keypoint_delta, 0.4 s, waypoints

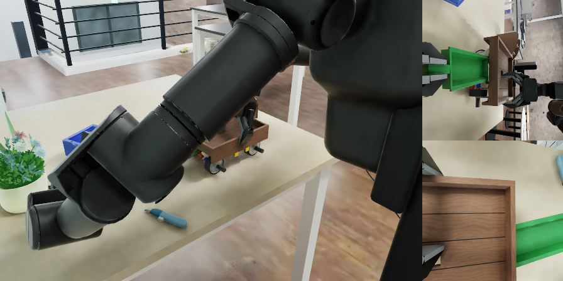R 56 470 891, -24 94 -22, -66 0 76, 84. L -177 483 726, 61 25 75, 77 2 -63, 14. Camera 551, 0 47 88, 100 0 0

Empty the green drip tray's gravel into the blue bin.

R500500500491500510509500488 L494498507499500500522500484
